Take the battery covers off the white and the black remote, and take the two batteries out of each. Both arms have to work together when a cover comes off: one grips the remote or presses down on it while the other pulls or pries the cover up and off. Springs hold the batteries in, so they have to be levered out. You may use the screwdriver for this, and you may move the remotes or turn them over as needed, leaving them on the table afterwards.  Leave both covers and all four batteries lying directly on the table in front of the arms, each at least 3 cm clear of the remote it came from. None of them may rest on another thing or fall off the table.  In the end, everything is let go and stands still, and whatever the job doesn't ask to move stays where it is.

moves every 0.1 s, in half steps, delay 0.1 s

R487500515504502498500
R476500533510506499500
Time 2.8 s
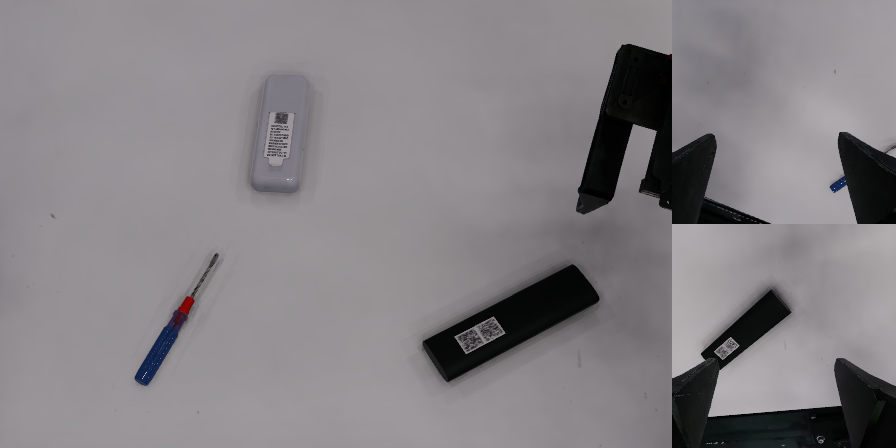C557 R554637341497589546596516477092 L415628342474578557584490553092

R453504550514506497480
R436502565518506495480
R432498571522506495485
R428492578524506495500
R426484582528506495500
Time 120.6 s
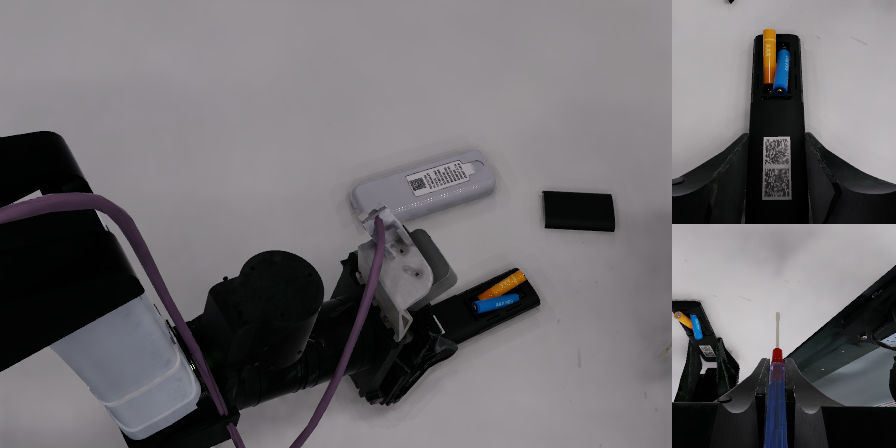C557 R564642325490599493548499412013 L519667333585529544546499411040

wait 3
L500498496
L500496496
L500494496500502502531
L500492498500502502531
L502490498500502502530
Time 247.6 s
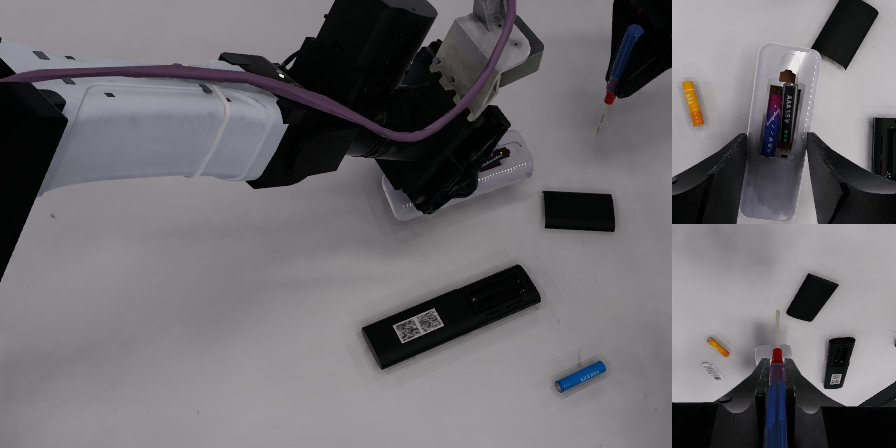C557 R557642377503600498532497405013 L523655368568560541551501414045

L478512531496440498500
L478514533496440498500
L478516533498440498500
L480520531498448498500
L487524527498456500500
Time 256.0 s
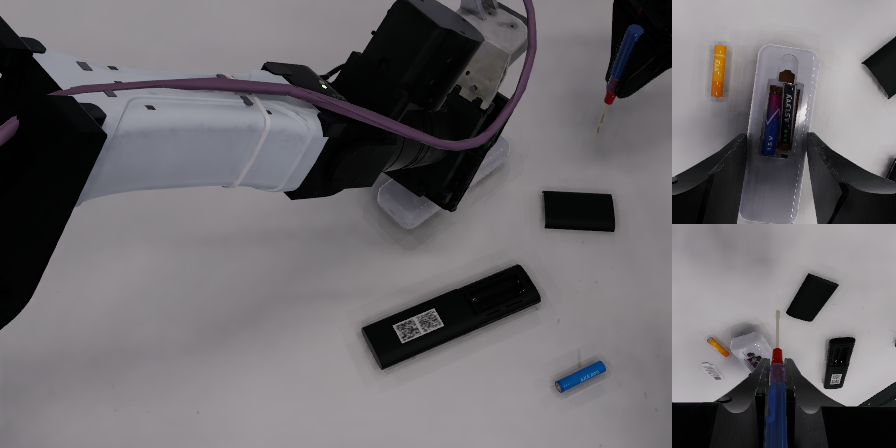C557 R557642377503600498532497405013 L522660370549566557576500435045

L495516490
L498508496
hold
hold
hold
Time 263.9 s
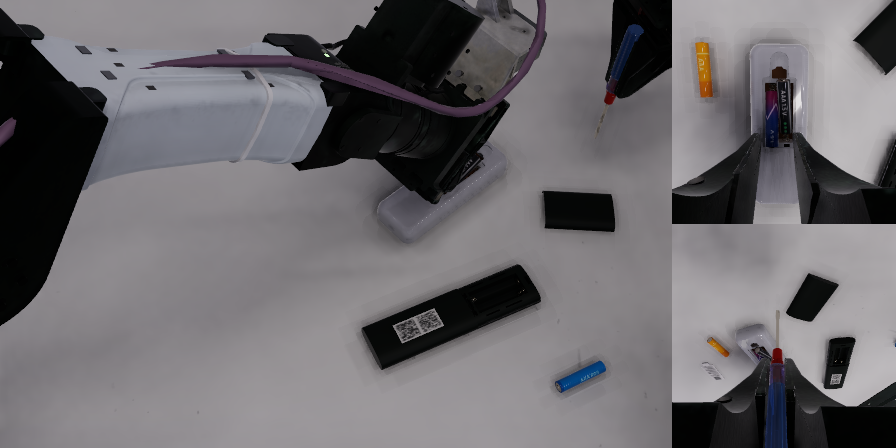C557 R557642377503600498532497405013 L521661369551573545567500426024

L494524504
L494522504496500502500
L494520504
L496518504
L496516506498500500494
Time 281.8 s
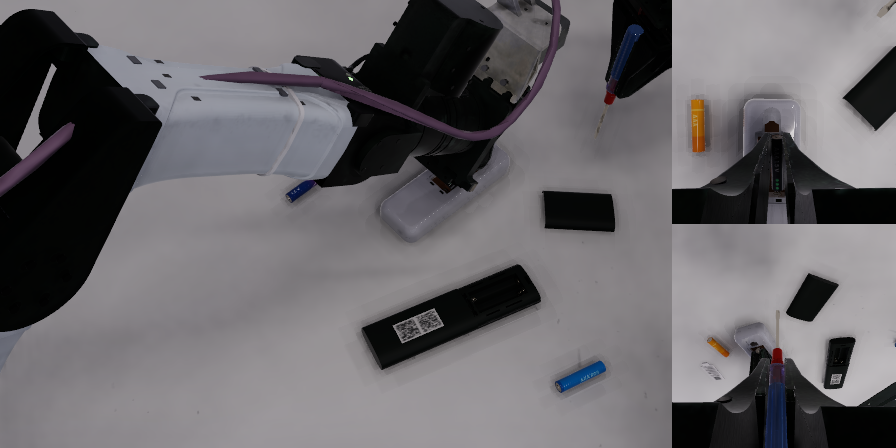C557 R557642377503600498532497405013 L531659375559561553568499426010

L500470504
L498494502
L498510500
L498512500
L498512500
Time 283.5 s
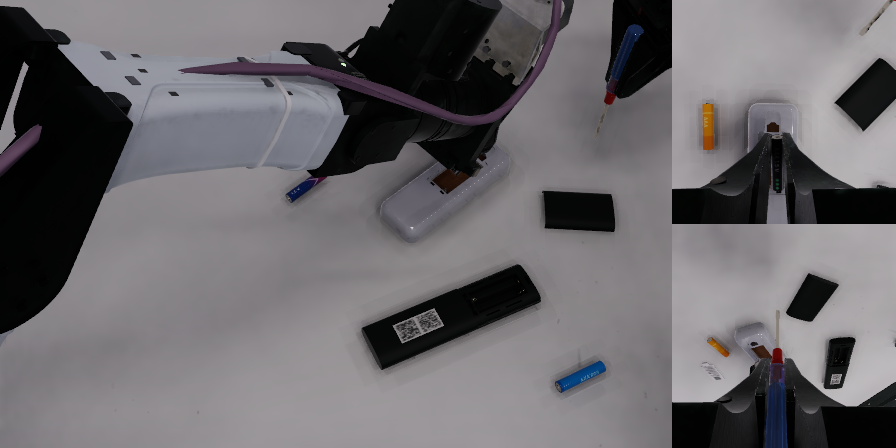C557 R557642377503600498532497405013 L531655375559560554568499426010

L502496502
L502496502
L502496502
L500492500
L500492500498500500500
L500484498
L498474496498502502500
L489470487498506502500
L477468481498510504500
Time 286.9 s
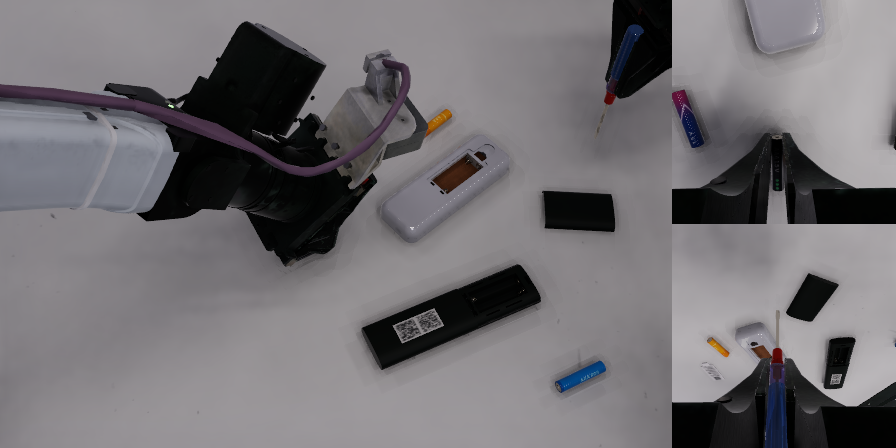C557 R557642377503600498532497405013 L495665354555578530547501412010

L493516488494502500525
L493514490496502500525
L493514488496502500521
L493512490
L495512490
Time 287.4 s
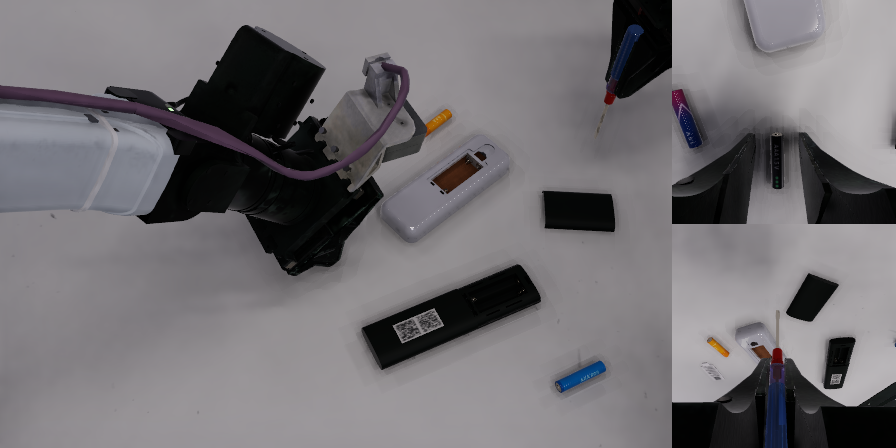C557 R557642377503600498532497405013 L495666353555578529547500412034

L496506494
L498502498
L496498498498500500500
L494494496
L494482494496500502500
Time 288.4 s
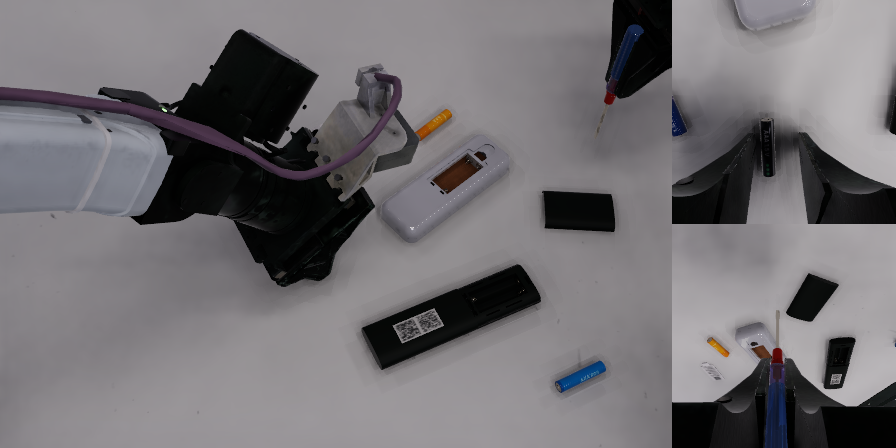C557 R557642377503600498532497405013 L493666351554581524546496411044

R498484500504498496490 L493400510504488496540
R494476504508498494490 L481402511504478496520
R474470501519492487490 L452418503502462496516
R456466500529488480490 L432428502502450498506
R430464490539482474490 L414440497500440498500
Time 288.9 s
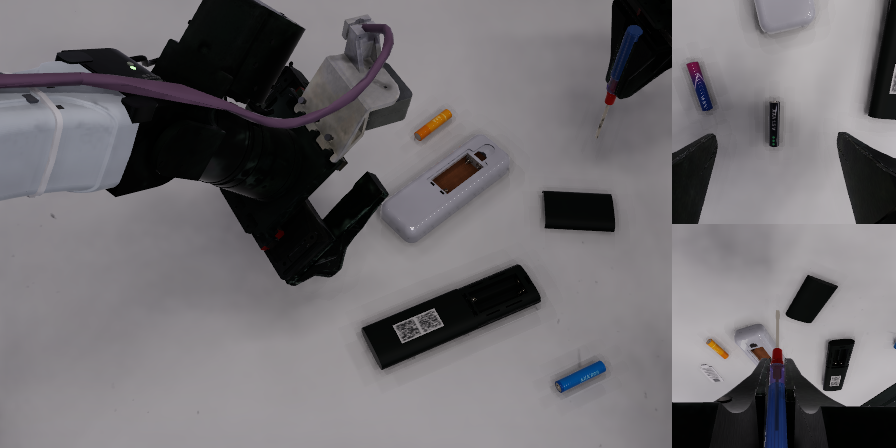C557 R555642377507600501535498406013 L490652352554578532554497416091

R419466482546478472490 L401460487496438500500
R446472493539486480490 L421478486494450502500
R450478497539488480490 L421482484494450504500
R450484501539490478490 L419482484494448504500
R460490500533492480490 L429484484496456504500
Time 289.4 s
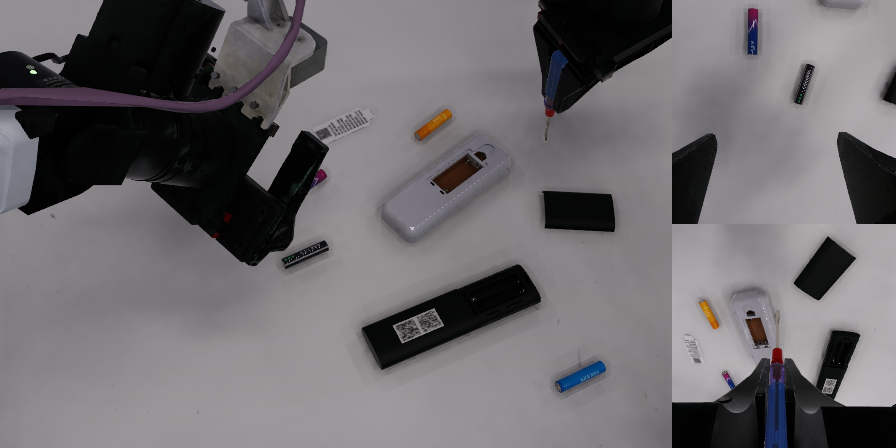C557 R542639371518596520549509413013 L477647351544577545575496434091

R442484491535486480490 L419478484496452502500
R440482493541486480490 L417476484498450502500
R456482496537490482490 L427484482496456502500
R444482491539488480490 L421482482496452502500
R442480495541486480490 L417480482496450502500
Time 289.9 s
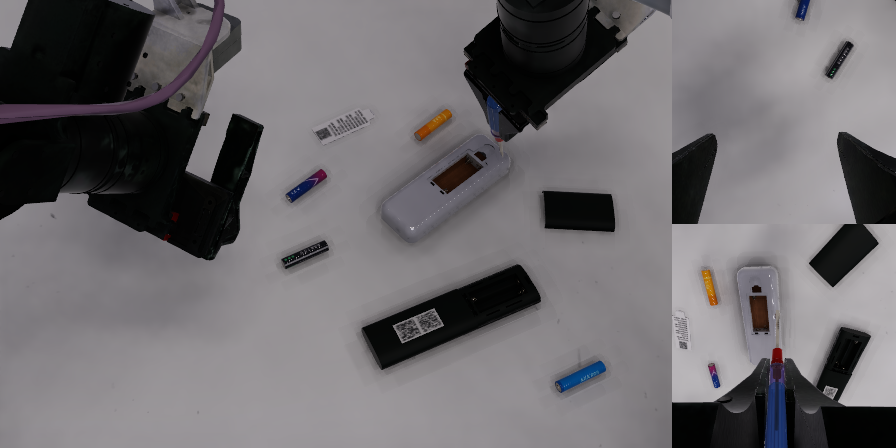C557 R529640365524590536563514423013 L466643349534577554588494453091

R456482498537490482490 L427486482494456504500
R446484491539486482490 L421484480496454504500
R442482493541486482490 L417484478494450502500
R456482498537490484490 L427488480496456504500
R442484493539486484490 L419484478496452502500
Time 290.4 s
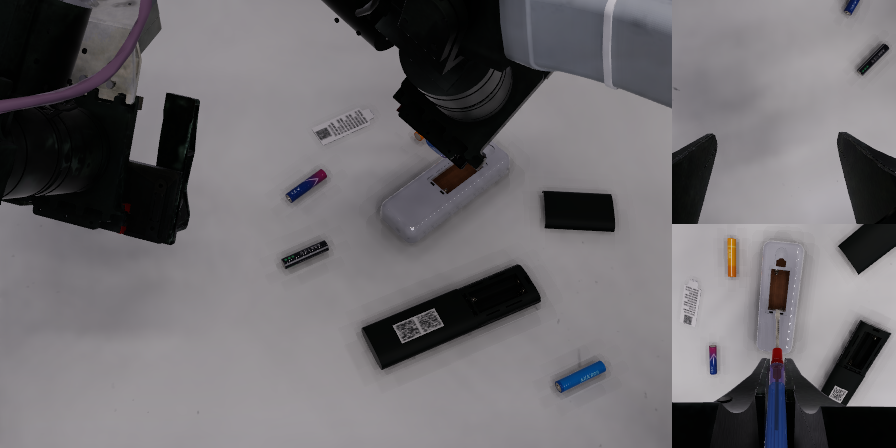C557 R517640360527580553574518436013 L454640348521577560597492475091

R442490493539486480490 L419484476496452504500
R454496498535490482490 L427490476494458504500
R443504489535486478490 L421486476494454504500
R438506491537484478490 L419484476494452502500
R450500497535488480490 L429484478496458502500
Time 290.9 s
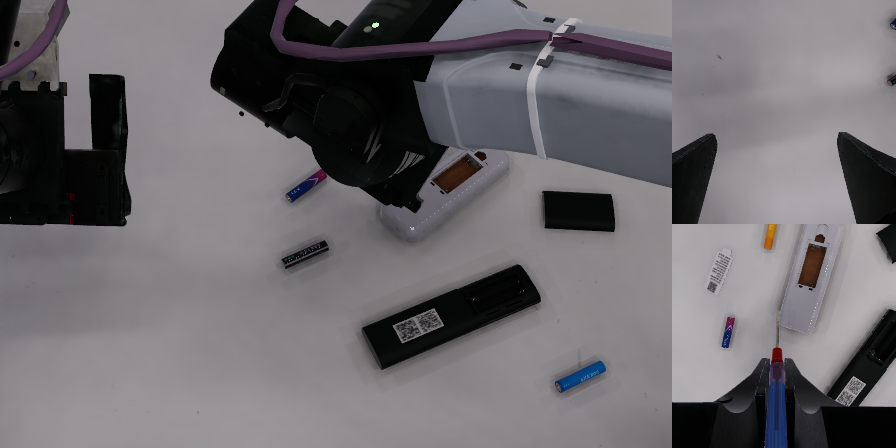C557 R507641356527568568583518448013 L443637346509578562600491497091

R436498491537484480490 L423478478498454502500
R432494492541484480490 L423472480498452502500
R440486499537488486490 L433474482498458502500
R428484494541484486490 L427468482500454502500
R424480494543482486490 L427458484502454502500
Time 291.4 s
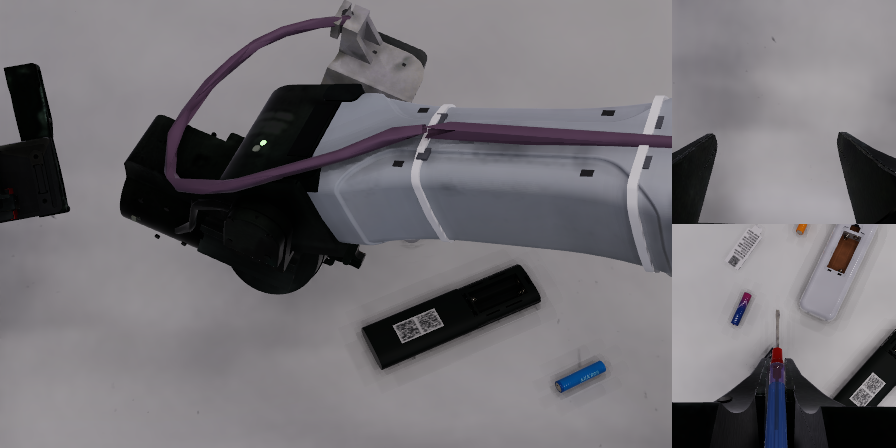C557 R496645351525555579592513462013 L432637343495580560597491520091

R434478499539484488490 L435456489504458502500
R424484492539480486490 L430454490506456502500
R420484490541480482490 L433456488504458502500
R430480494539482484490 L439460487504462504500
R421484488539480484490 L448460491506468504500
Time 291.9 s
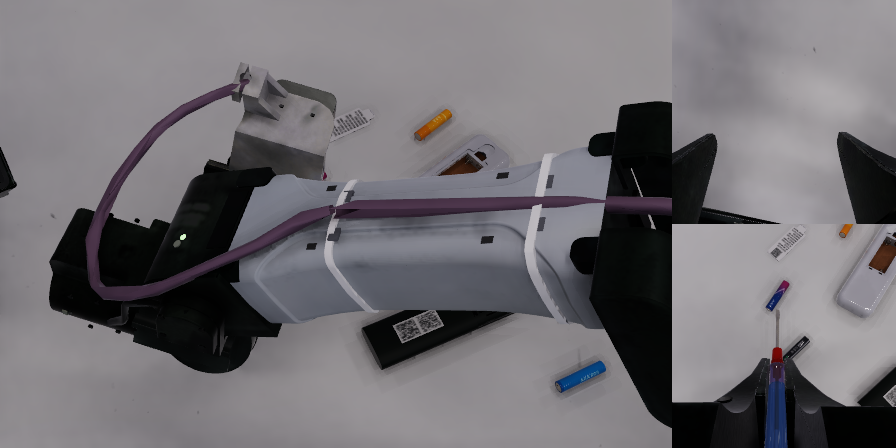C557 R483647347518540590597509477013 L420633343483580557590489542091

R419484484539480484490 L460464494506474504500
R425478488537482486490 L466466494506480504500
R425486486537484488490 L472466495506482504500
R435490485533486490490 L480468495506488506500
R439490487532488492490 L486472495504490506500
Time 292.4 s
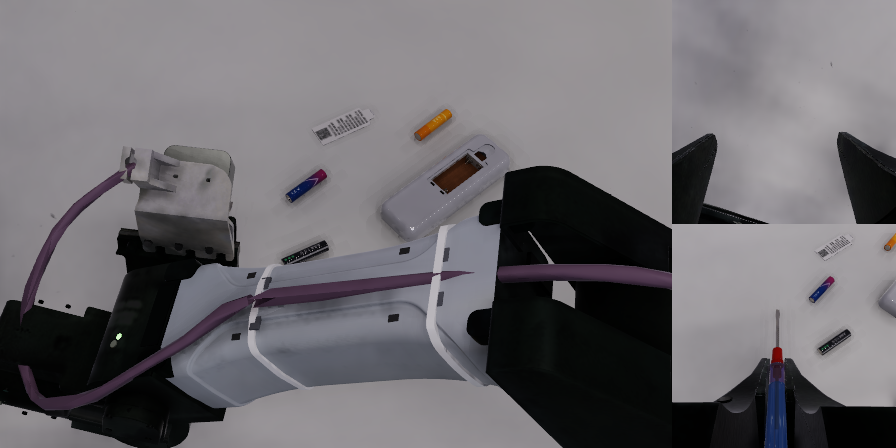C557 R471650343508526596600502491013 L417632343479580557587489548091

R452486491526492495490 L486472495504490506500
R466490494522496497490 L486472495504490506500
R482498497518498497490 L486472495504490504500
R490510497514500497490 L490476495504492504500
R492516494512500495490 L492486496502494502500
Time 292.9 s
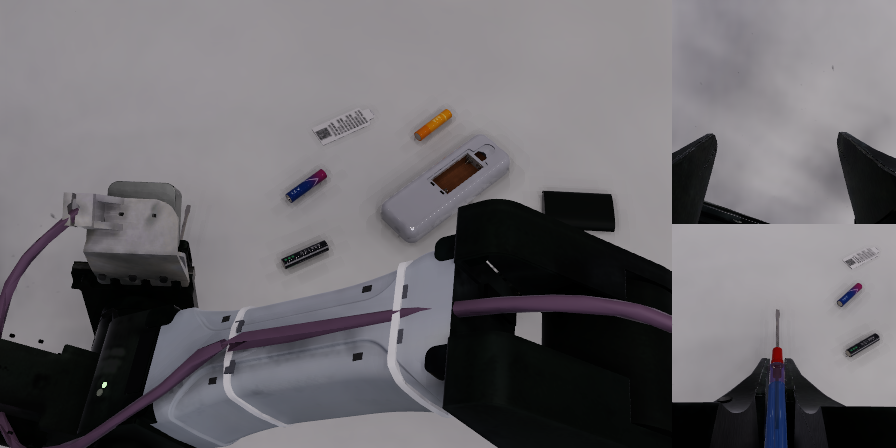C557 R464651342503519598600501496013 L416629343476578557586489551091

R494516492512500495490 L496494494
R500514492512500495490
R504510494510502495490
R506510494510502495490
R506508496510502497490
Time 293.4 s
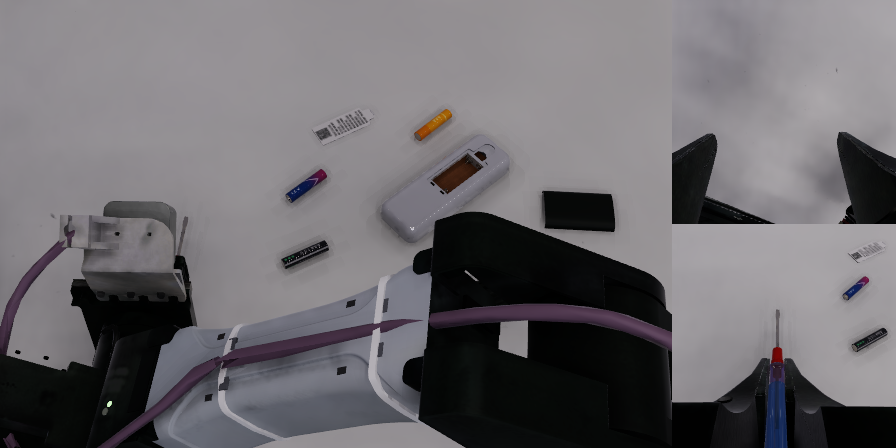C557 R464655341503519598600499498013 L415628342474578556585490553091

R506504496510502497490
R506502496510502499490
R504496496510502499490
R504496496510502499490
R504494496510504497490
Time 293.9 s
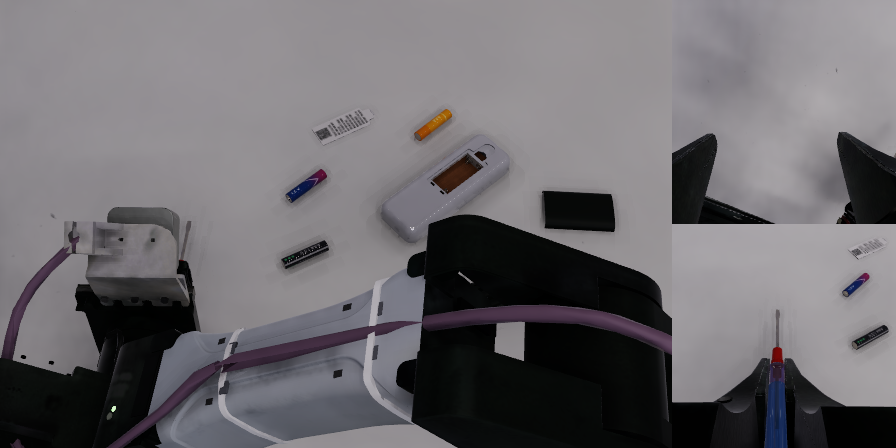C557 R464656341502519598600499498013 L415628342474578556585490553091

R504494496510504497490
R502496496508502496490
R500494498506502500490
R498492500
R498492502
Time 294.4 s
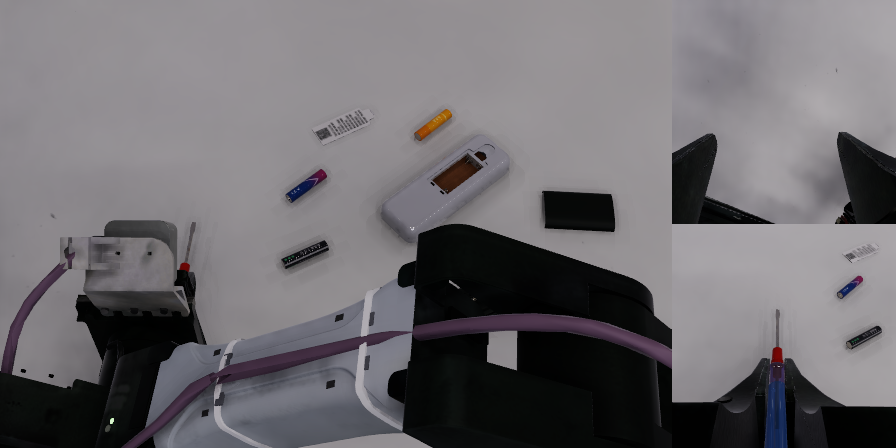C557 R465656341504515599600496497013 L415628342474578556585490553091

R496496502
R496496502
R496498502
R496498502
hold
hold
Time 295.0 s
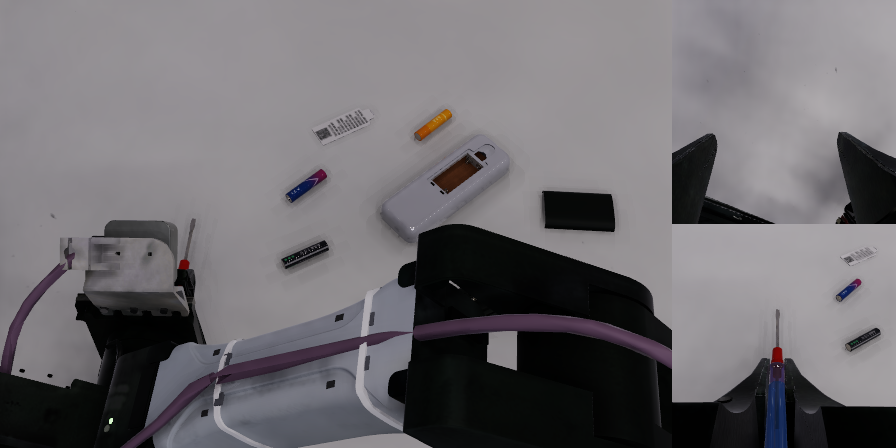C557 R465655341504514599600497496013 L415628342474579556585490552091

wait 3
R498508500
R496514502500500502490
R496530502
R496540502
R498536500
R502534500
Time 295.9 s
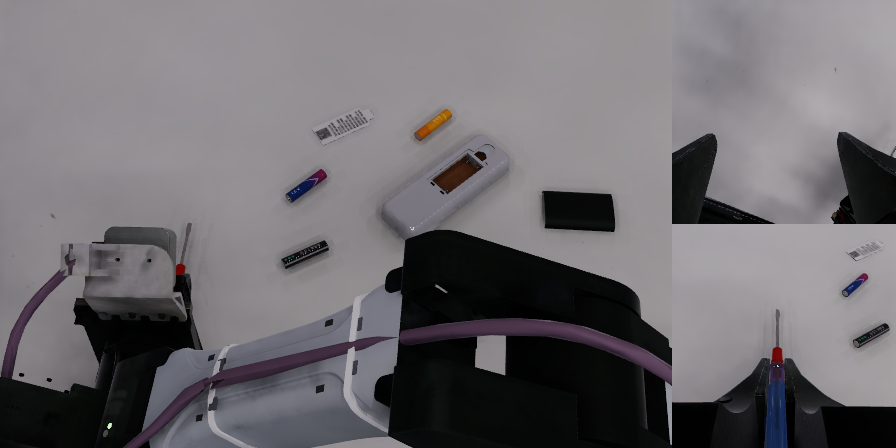C557 R464659341504514599600498496013 L415628342475578557585490552091

R504530500
R506526500
R508528500
R510532501
R512530499
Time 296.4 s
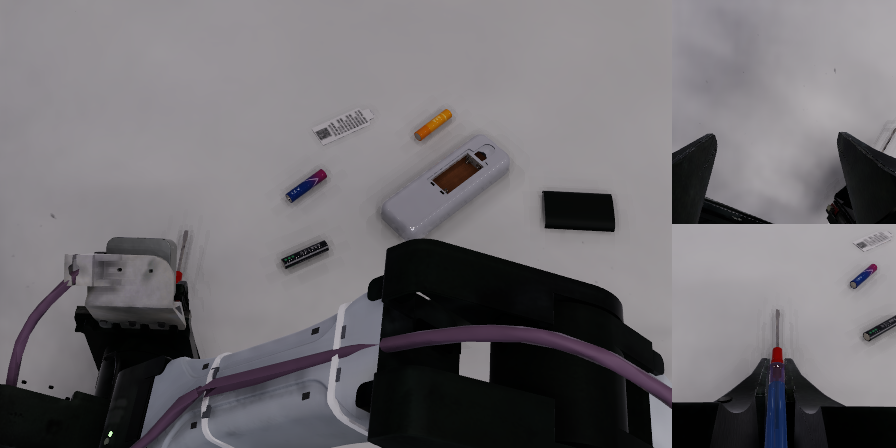C557 R463661341504514599600501496013 L415628342475578557585490552091

R514534499498500494490
R516534499498500492490
R516532499498500492490
R516530499498500492490
R516526499498500494490
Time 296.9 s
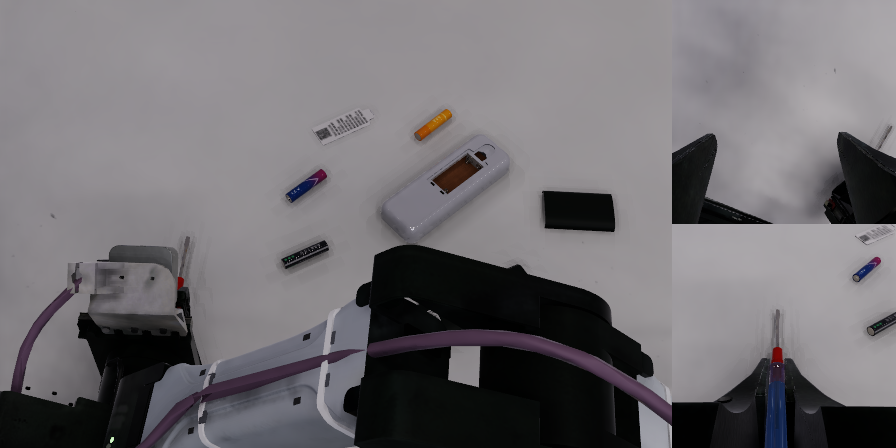C557 R463664341504514599600500496013 L415628342475578557585490552091

R514522499
R514520499498500496527
R514520499498500494527
R514520499498500494525
R514518499
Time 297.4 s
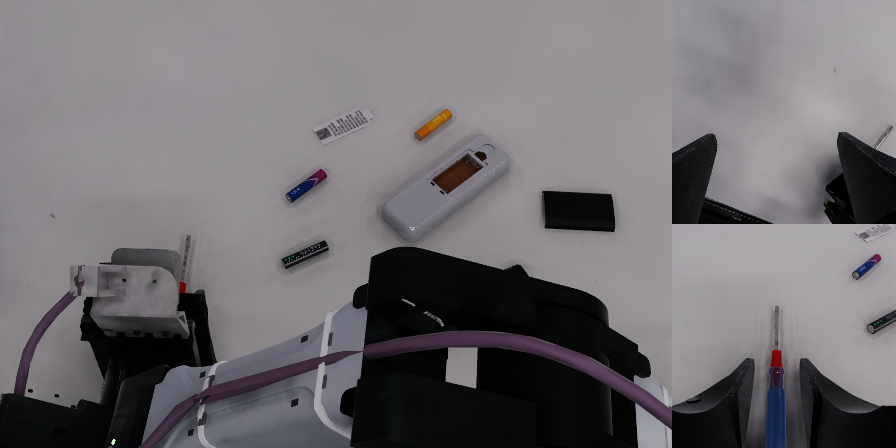C557 R464665341504514599600499496039 L415628342475578557585490552091

R510512501
R504506500
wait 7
R498498500
R500496500
R500488500
R500482500498498498500
R500472500
R500464498
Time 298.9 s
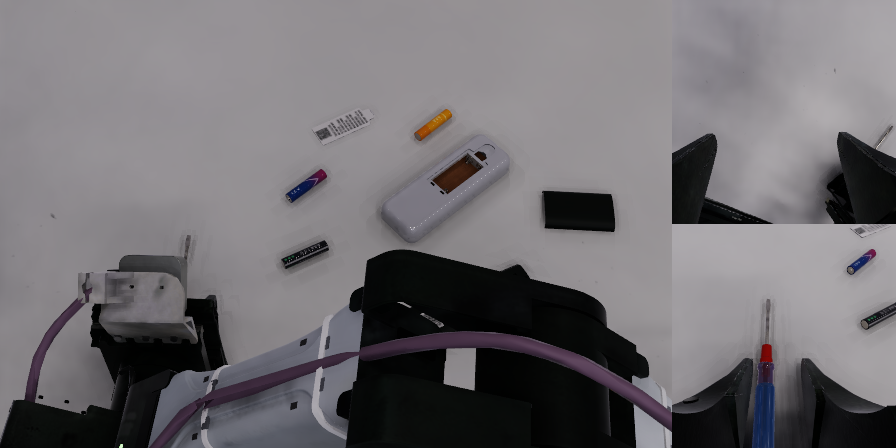C557 R465667341504514599600496496039 L415628342475578557585490552091

R500452498
R502442498
R500428500
R500416500
R500408498498500504540
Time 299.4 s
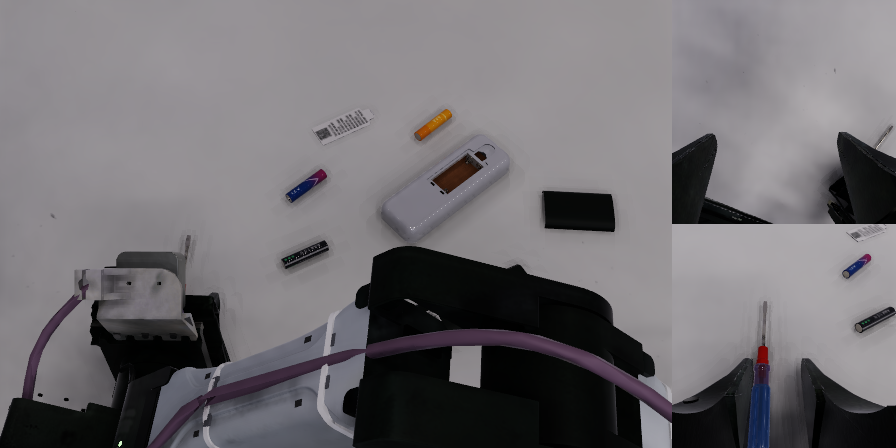C557 R466664341504514599600494496039 L415628342475578557585490552091

R502408498496500504540
R516410499492500508540
R534414502489502511514
R558422501483502515510
R580438504477504517500
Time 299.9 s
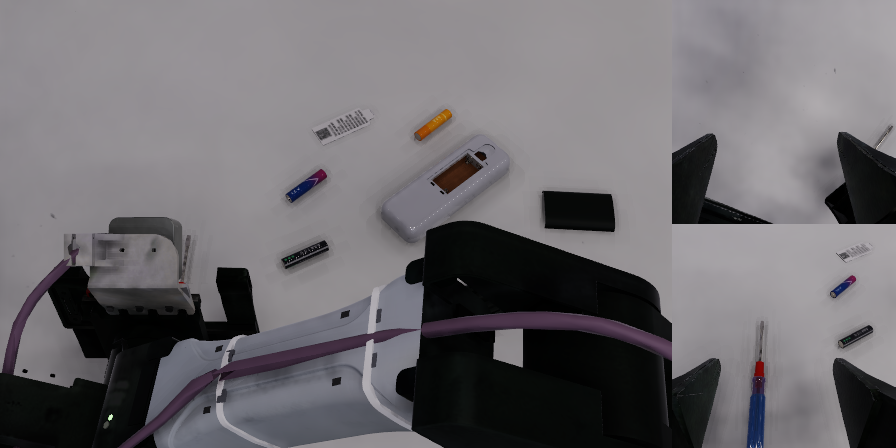C557 R468653340504518598600496497091 L415628342475578557585490552091

R596456507471504514500
R600466507469504512500
R598472503467502512500
R596476499467502512500
R566480498475500511500
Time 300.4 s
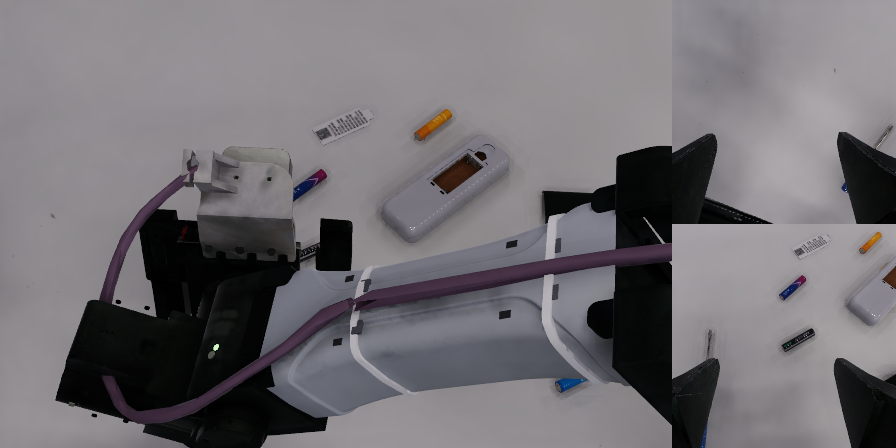C557 R487648341506534594600501494091 L415628342475578557585490552091

R566482498476500509500
R572486496474500509500
R564492495478500505500
R572482498476500507500
R574480496474498507500
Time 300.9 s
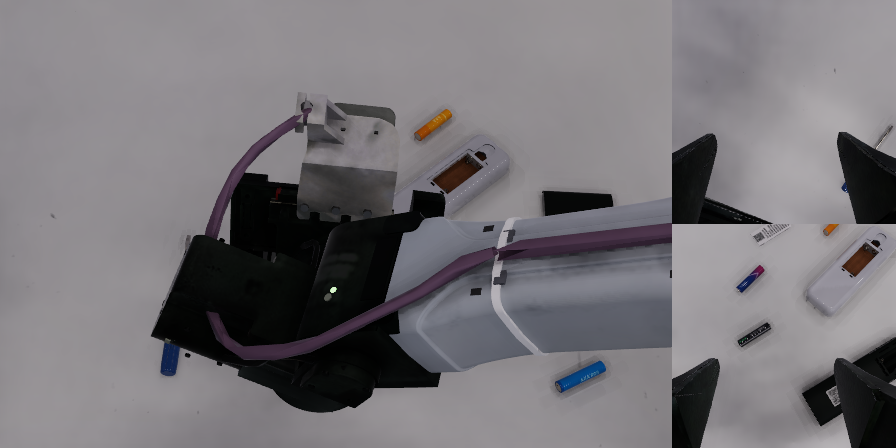C557 R498645342506546588599506490091 L415628342475578557585490552091

R567490492478496501500
R574486494476496501500
R577488492474496501500
R571496490476496499500
R581492492474496501500
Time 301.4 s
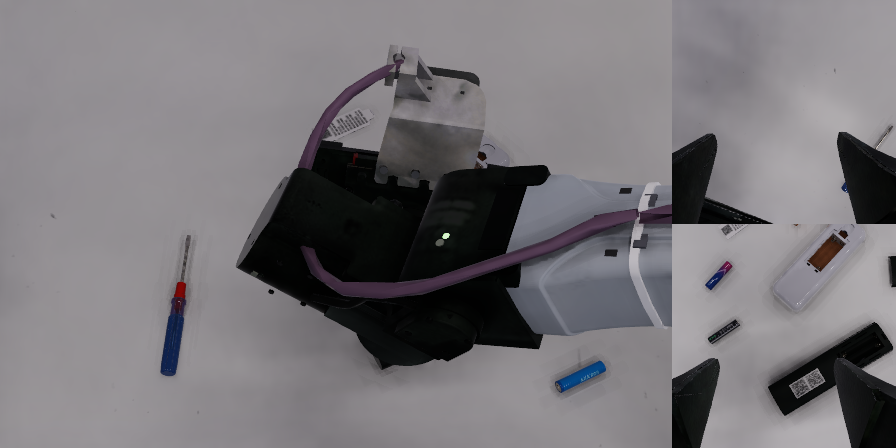C557 R512643342506558581599508487091 L415628342475578557585490552091

R581490488472494503500
R575496486472492501500
R579496480464490504500
R576502468455484510500
R586504467453484510500
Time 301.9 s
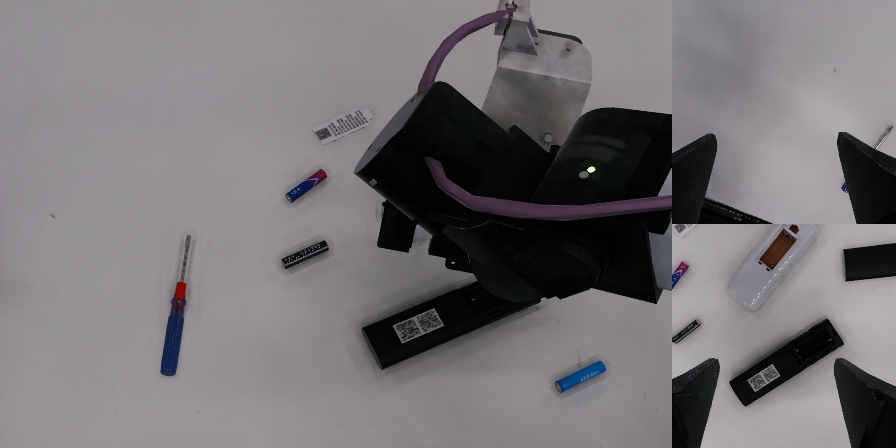C557 R526641342504570571598510484091 L415628342475578557585490552091

R594498471455486510500
R566498469466484508500
R560500473470484506500
R553498475474484507500
R551494481478486509500
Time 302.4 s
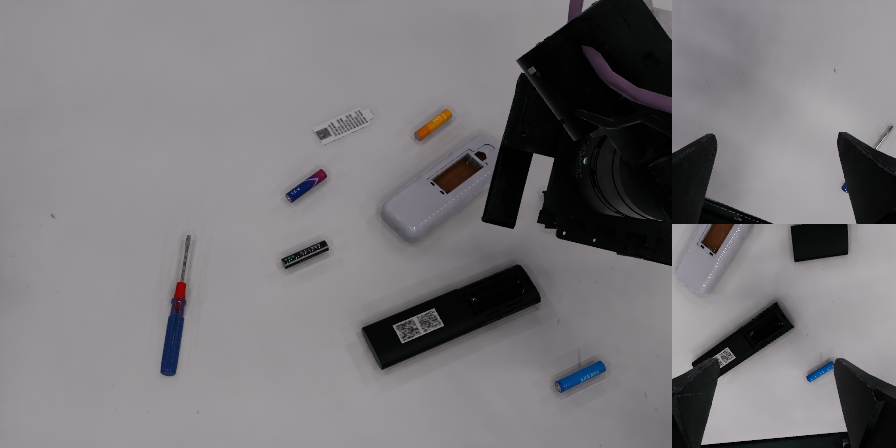C557 R541640341500584555597512481091 L415628342475578557585490552091

R547488486481490509500
R533486490487488509500
R522484493490490507500
R516480497496490508500
R510476501500492508500
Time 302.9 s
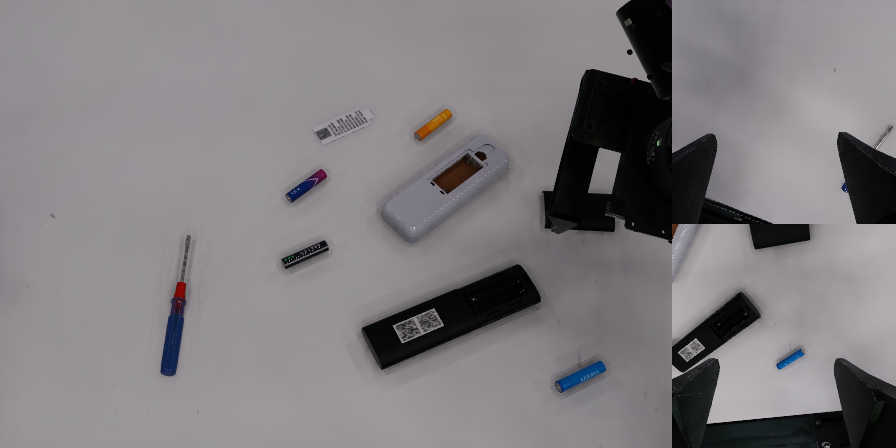C557 R551640339499589545597512478091 L415628342475578557585490552091

R506474504502494508500
R506472508504496508500
R505472510506498506500
R507474512506500506500
R503476510506498506500
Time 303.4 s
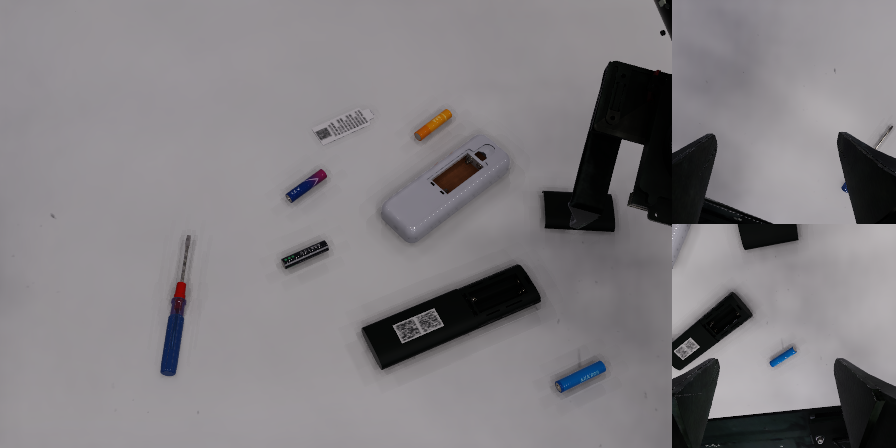C557 R554640340499590544596513476091 L415628342475578557585490552091

R500476508506498506500
R496478506506496506500
R492478506506494506500
R492480506506494504500
R494478506506494504500
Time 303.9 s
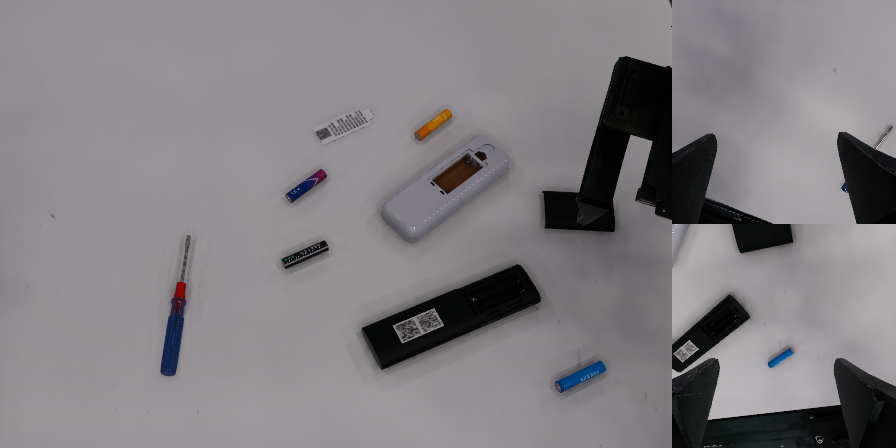C557 R555639340499590544596513475091 L415628342475578557585490552091

R494480506506496504500
R496486502504496504500
R498494500
hold
hold
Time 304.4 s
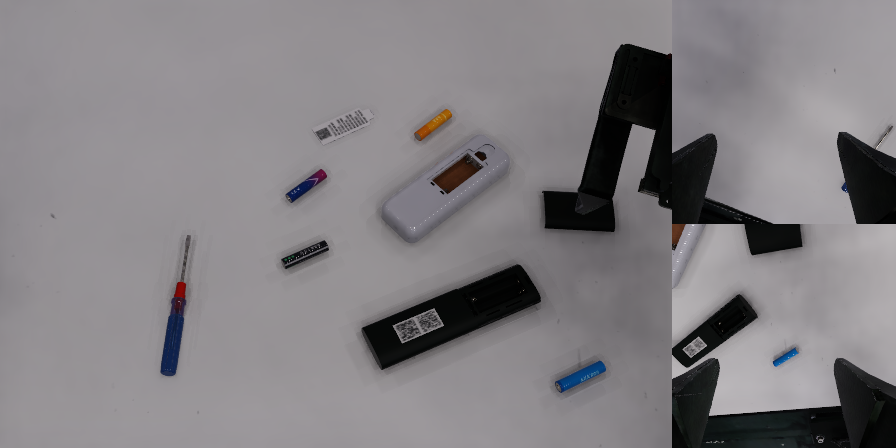C557 R554636341496589546596516478091 L415628342475578557585490552091

hold
hold
hold
hold
hold
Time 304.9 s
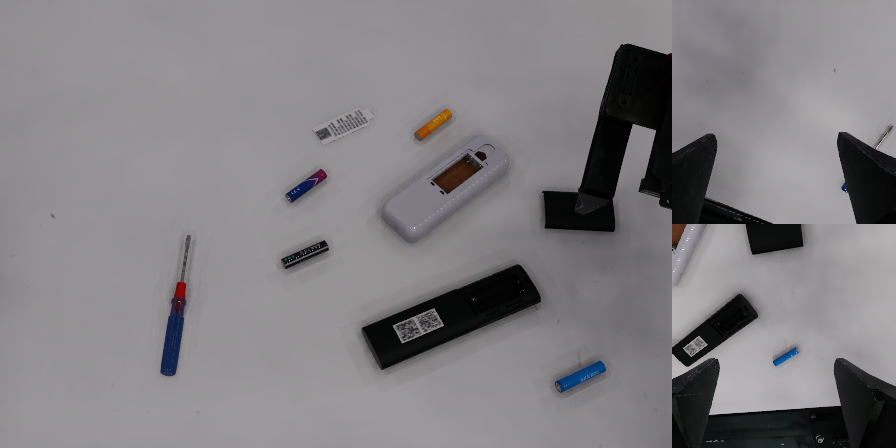C557 R554636341495589546596516478091 L415628342475578557585490552091

hold
hold
hold
hold
hold
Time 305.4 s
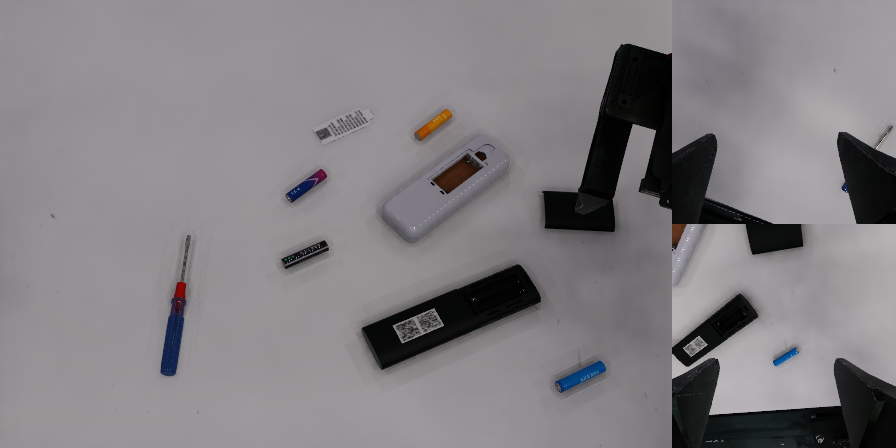C557 R554636341495589546596516478091 L415628342475578557585490552091

hold
hold
hold
hold
hold
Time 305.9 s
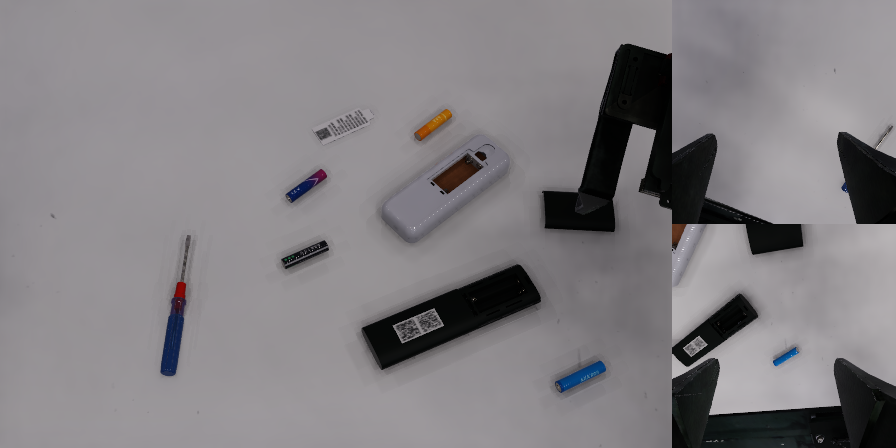C557 R554636341495589546596516478091 L415628342475578557585490552091

done
